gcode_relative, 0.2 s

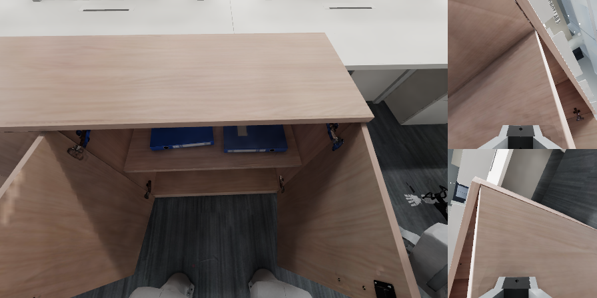R 226 -393 837, 82 29 -50, -37 -39 -84, 0. L 238 515 837, 69 -60 -41, -7 -62 78, 0. Camera 221 -11 1248, 48 -3 -88, -4 -100 1

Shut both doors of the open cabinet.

T1 G91 G1 X2.3 Y15.1 Z0.6
T2 G91 G1 X-3.5 Y-20.7 Z0.3 A-0.3 B0.5 C1.1 S0.0
